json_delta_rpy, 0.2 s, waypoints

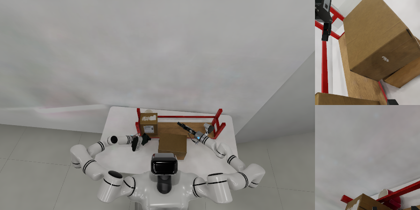R 441 -133 241, 68 68 -27, 23 -55 -80, 62. L 367 99 147, 31 -68 -67, -72 29 -63, 0. Camera -113 19 1331, 55 2 -83, 1 -100 -1

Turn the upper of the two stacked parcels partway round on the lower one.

{"right": {"position": {"x": -16.4, "y": -23.9, "z": -4.2}, "rotation": {"roll": -5.6, "pitch": -5.8, "yaw": 4.8}}, "left": {"position": {"x": -3.8, "y": -6.1, "z": 1.8}, "rotation": {"roll": -2.0, "pitch": 3.5, "yaw": -1.1}}}
